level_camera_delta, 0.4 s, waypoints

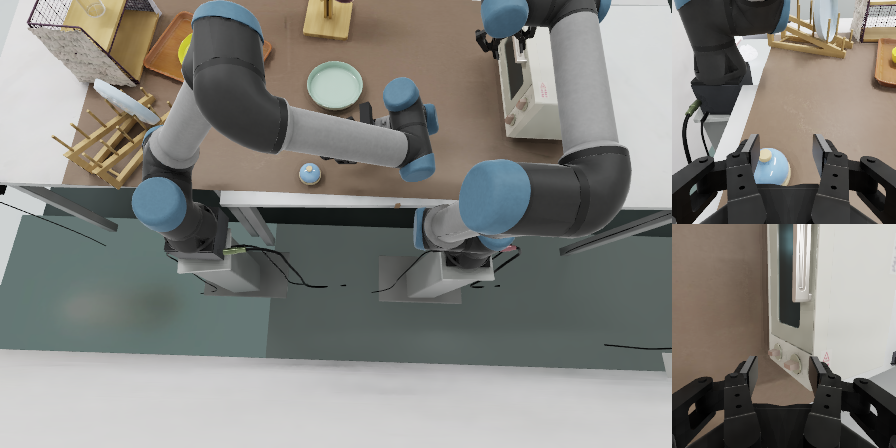R 449 724 687, 50 87 -3, 86 -50 -4, 45. L -15 884 497, -90 43 -3, -2 4 100, 46. Camera 1004, 1 96 29, 100 -1 0

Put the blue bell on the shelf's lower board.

R500500500500500500499 L520506472503492503501
